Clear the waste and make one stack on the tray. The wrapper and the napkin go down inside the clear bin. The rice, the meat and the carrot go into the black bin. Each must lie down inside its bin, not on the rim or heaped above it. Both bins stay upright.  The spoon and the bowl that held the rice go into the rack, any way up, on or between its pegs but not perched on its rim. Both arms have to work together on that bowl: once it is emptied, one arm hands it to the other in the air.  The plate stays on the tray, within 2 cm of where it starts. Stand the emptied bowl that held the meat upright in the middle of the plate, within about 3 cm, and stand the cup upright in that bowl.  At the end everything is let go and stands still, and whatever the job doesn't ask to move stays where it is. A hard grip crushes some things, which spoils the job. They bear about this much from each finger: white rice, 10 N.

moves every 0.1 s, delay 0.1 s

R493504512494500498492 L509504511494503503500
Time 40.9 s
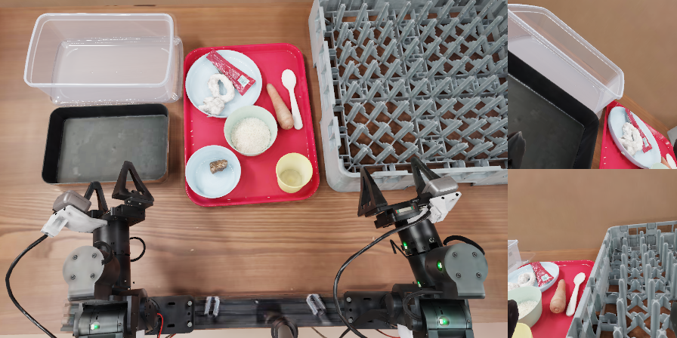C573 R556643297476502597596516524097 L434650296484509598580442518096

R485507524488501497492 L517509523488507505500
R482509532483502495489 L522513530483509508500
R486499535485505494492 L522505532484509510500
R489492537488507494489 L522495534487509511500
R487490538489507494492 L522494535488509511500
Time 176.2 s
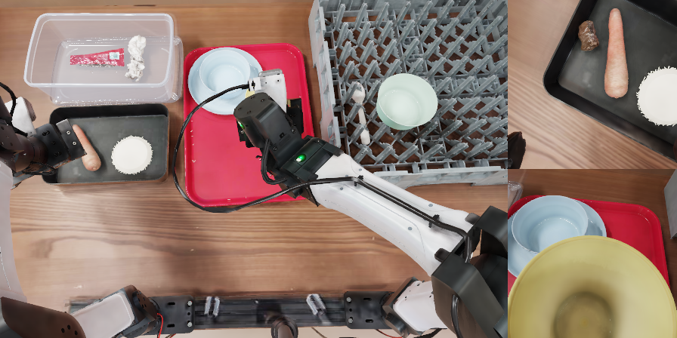C573 R502655333490560580599496515073 L403654304482594530587502549096

R489486512500498503490 L500498501
R490487511501498503490
R491488509501498503490
R493489507501498503490
R493489506501498503490
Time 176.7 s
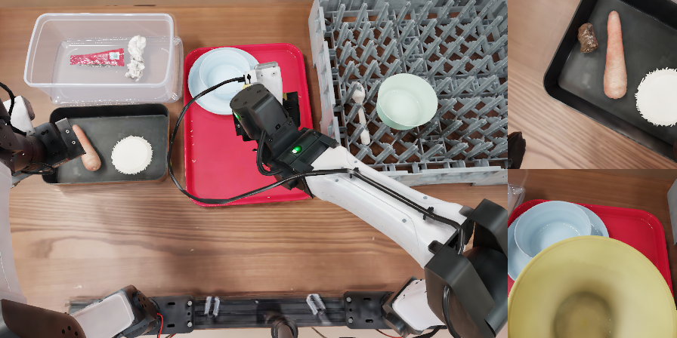C573 R501655335490560579599496516073 L403654304482593530588501548096

R493488506501498504490
R493488506501498504490
R493488506501498504490
R493488506501498503490
R494488506501498503490
R495490505501499503490
R496493504
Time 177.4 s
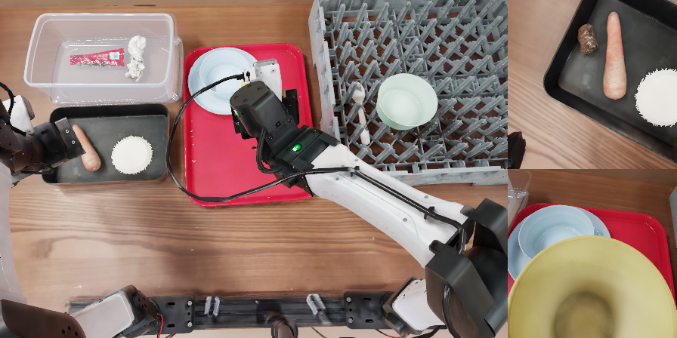C573 R500653336488559580599497517073 L403653304482593531588501548096

R496493503
R496493503
R496493504
R496493504
R496493504
R496493503
R496493503
R497494503
R497495503
R497495502
R497496502
R497496502
R497496502
R497496502
R497496502
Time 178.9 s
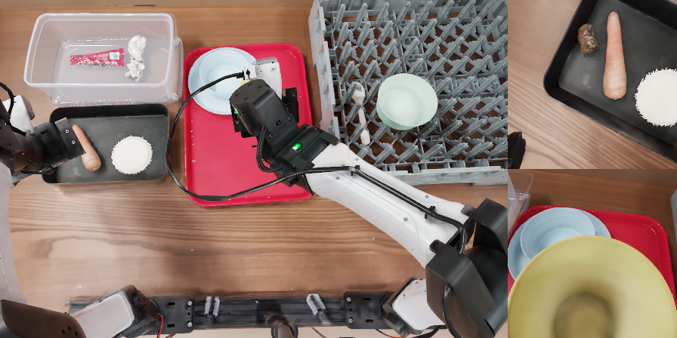C573 R500653336488559580599498517073 L403653304482593531588501548096

R498496502
R499498501
hold
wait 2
R494504511
R488508522
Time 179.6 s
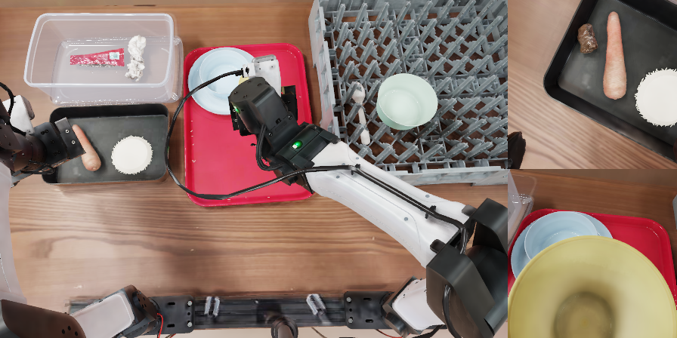C573 R499652337487559580598499517073 L403653304482593531588501548096

R484512529
R482513531
R481510531
R480508532
R481509531
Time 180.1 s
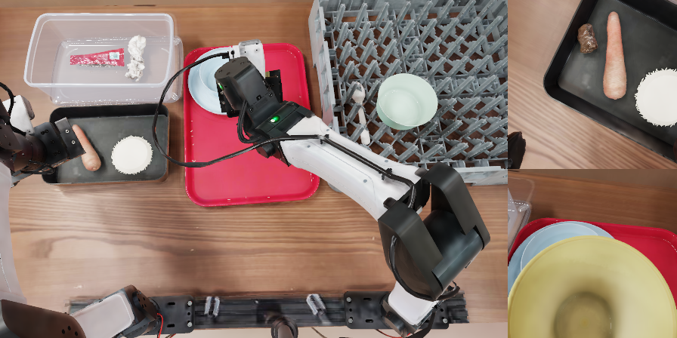C573 R492657349487560579599499516073 L403653304482593531588501548096

R481510531
R482513530
R483515529
R488524521
R493529512
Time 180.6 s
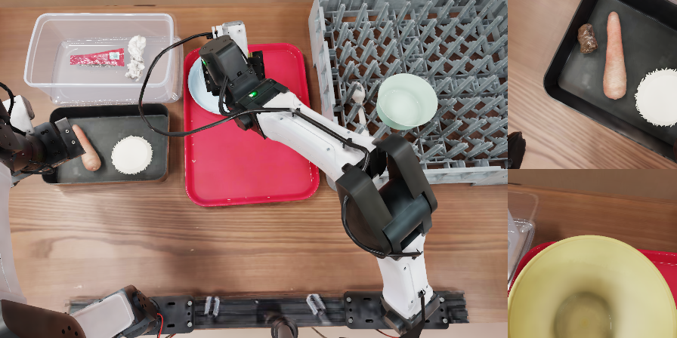C573 R484662363487558580599500517073 L403653304482593531588501548096

R496525506
R497521503
R498517501
R500517500
R502520498
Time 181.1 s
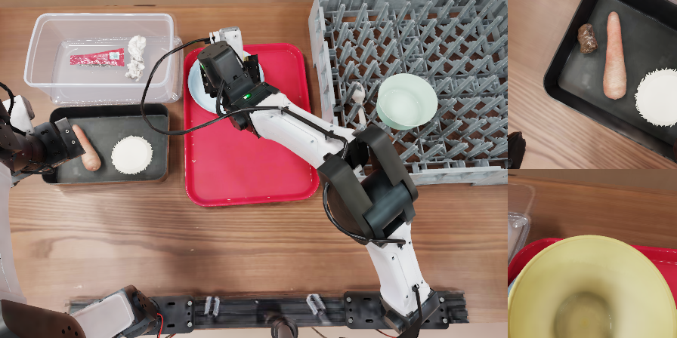C573 R482670366486558580599500517073 L403653304482593531588501548096

R503520496498499497490
R504523495497499497490
R504524494497499497490
R505525494497500497490
R505526494497500497490
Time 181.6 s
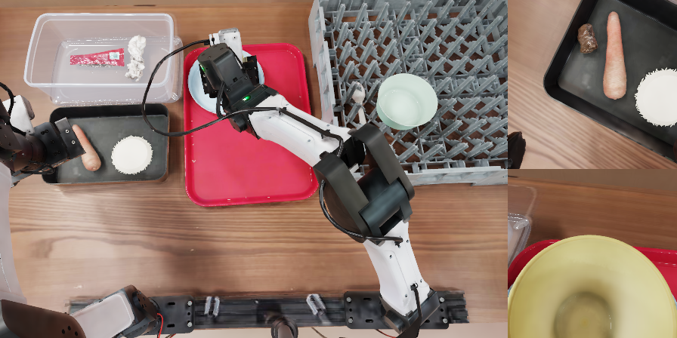C573 R482672367485557581598501517073 L403653304482593531588501548096

R505525494497500497490
R505522494497500497490
R505519494497500497490
R505516494498500498490
R505516494498500498490
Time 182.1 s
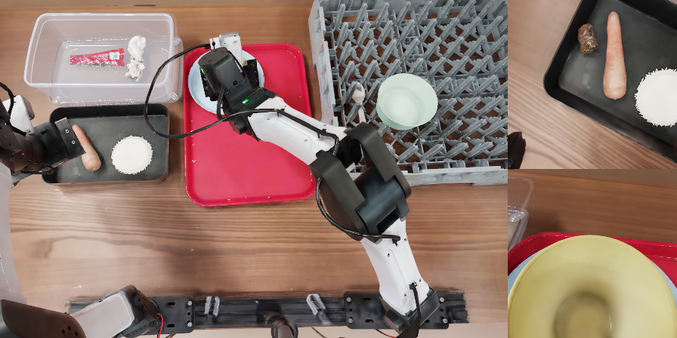C573 R482675366486557581598500517073 L403653304482593531588501548096

R505516494497500497490
R505515494497500497490
R504514495497500498490
R504514495497500498490
R504514495497500497490
R504514495497500497490
R504514495498500497490
R504513495498500498490
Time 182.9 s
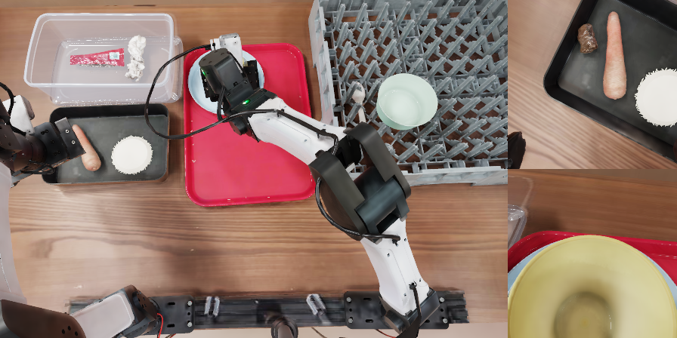C573 R482675366486557581598500517073 L403653304482593531588501548096

R504513495498500498490
R504513495498500498490
R504513495498500498490
R504513495498500498490
R504513495498500498490
R504512495498500498490
R504511496498500498490
R504510496498500498490
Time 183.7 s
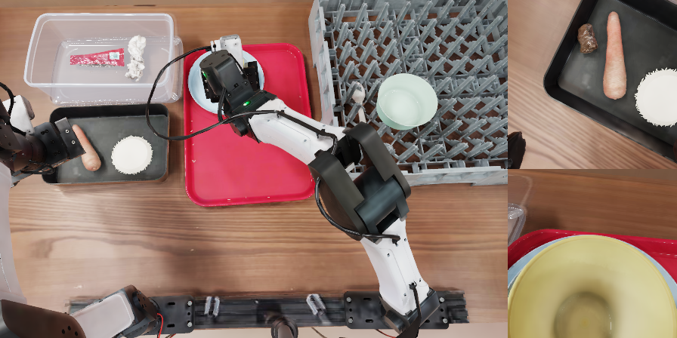C573 R482676366486557581598500517073 L403653304482593531588501548096

R504510496497500498490
R504510496497500498490
R503510496497500498490
R503510496497500498490
R503510496497500498490
R502506497497500498520
R502503498497500498520
R501500499498500498517
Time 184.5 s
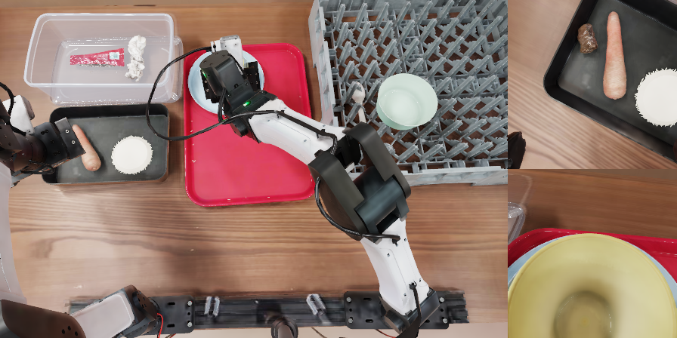C573 R482677366486558580598500517083 L403653304482593531588501548096

R497491503
R496486505
R495480506
R494466508
R493454509503500502500
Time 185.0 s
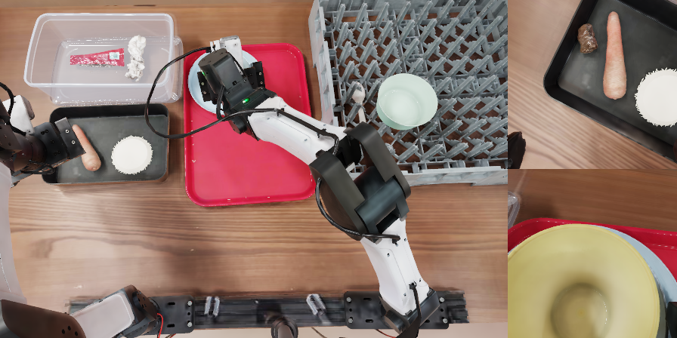C573 R483677365488562578598497517091 L403653304482593531588501548096

R492443510504500503500
R493436510505500504500
R500437500506500505500
R507440489506500505500
R515448476505500504500
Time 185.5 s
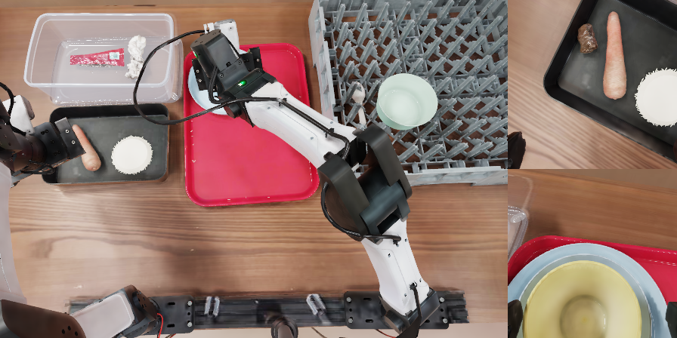C573 R482667366489563577598496518091 L403653304482593531588501548096

R520457468505500504500
R521468465505500504500
R521475464504500503500
R520477466504500503500
R516475470505500504500
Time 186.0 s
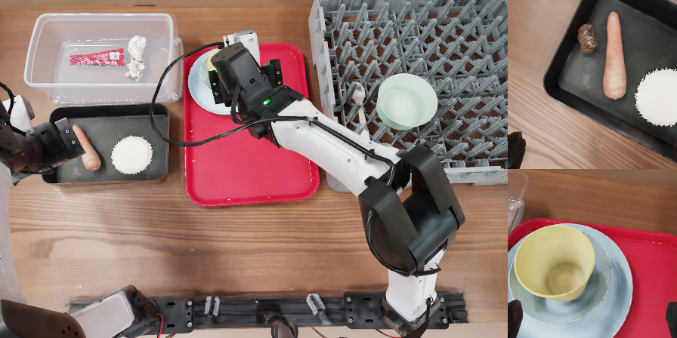C573 R493661353489563577598496518091 L403653304482593531588501548096

R511474475505500504500
R504475484505501504500
R503477486505501504505
R503479487505501504505
R505478486504501503500
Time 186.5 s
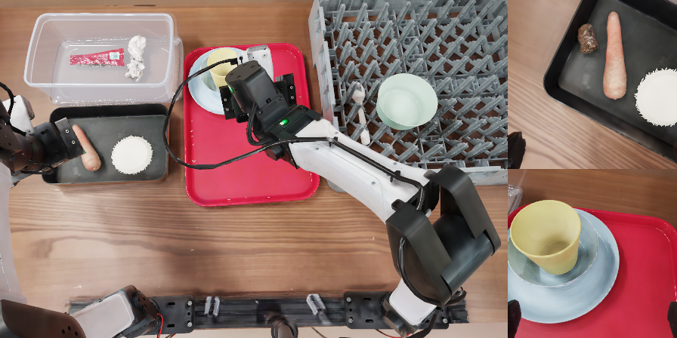C573 R498660345488563577598496518095 L403653304482593531588501548096

R503476489505501504500
R503476490505501504500
R503478490505501503500
R502478490505501503500
R502478490505501504500
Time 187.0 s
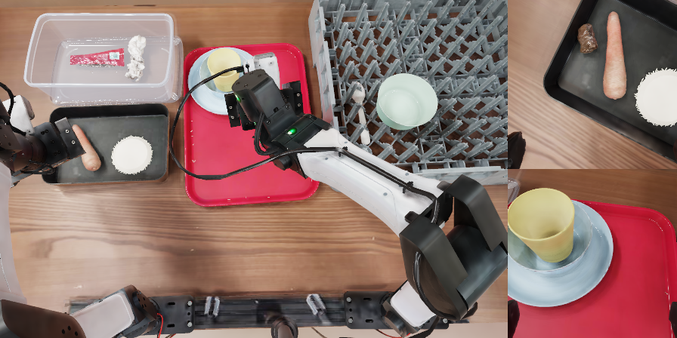C573 R500660341488563577598496518096 L403653304482593531588501548096

R500478493505501504500
R499478496505501504500
R498479497505501504500
R498479497505501504500
R498479497505501503500
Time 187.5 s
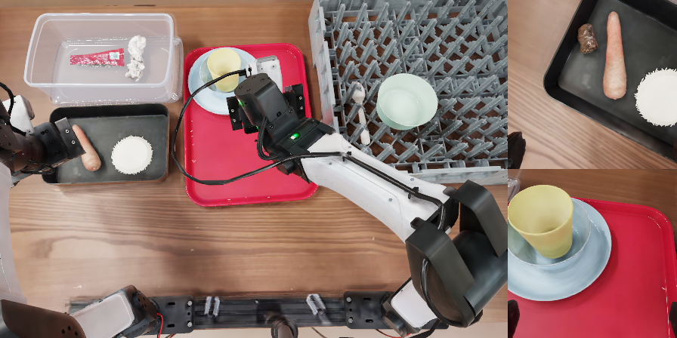C573 R501660340488563577598496518096 L403653304482593531588501548096

R498478498505501503500
R497478498505501504500
R497478498505501504500
R498478498505501504500
R498478498505501504500
R497478498505501504500
R497478498505501503500
R498478498505501503500
R497478498505501504500
R497478498505501504500
R497478498505501504500
R498478498505501503500
R498478498505501503500
R498481498504501503500
R499486499503501503500
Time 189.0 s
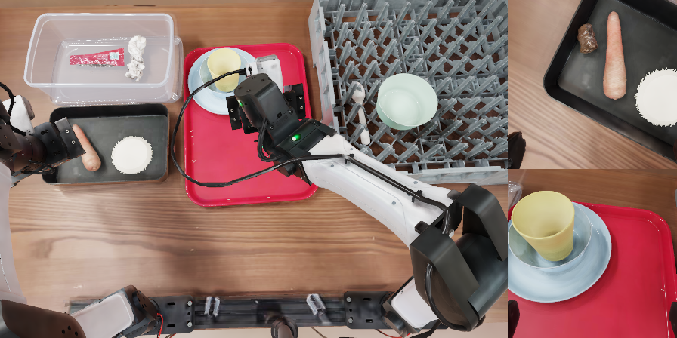C573 R501658340488562578598497518096 L403653304482593531588501548096

R498487499503501502500
R498487499503500502500
R498487499503500502500
R498487499503500502500
R498487499503500502500
R498487499503500502500
R499489499503500502500
R500492499
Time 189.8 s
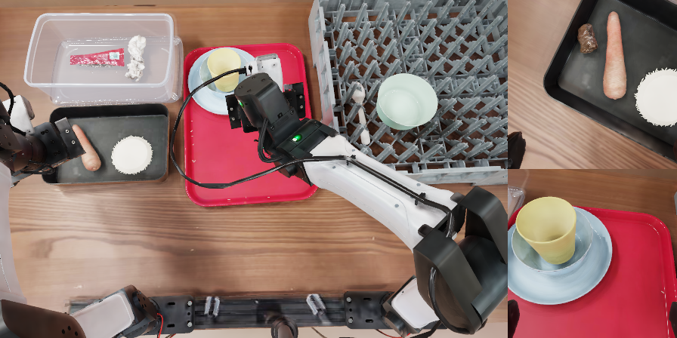C573 R500655340487560579598498518096 L403653304482593531588501548096

R501498499
R501502499
R501502499
R500502499
R501502499
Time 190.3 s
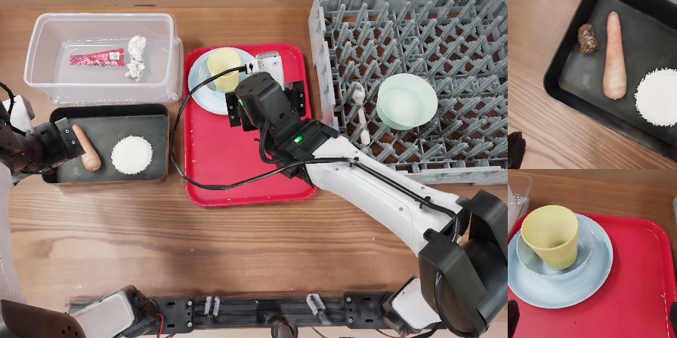C573 R500654340486559580598499518096 L403653304482593531588501548096

hold
R501502499
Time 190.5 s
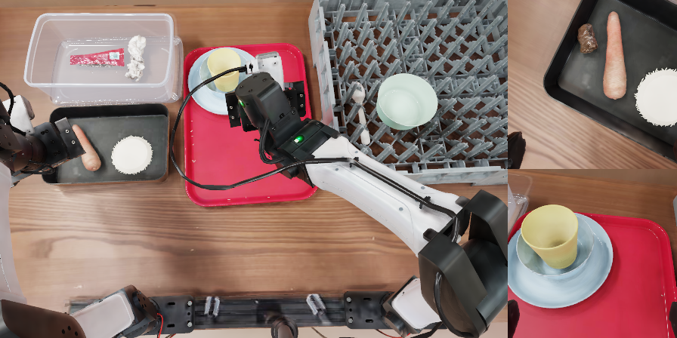C573 R500654340486559580598499518096 L403653304482593531588501548096

done
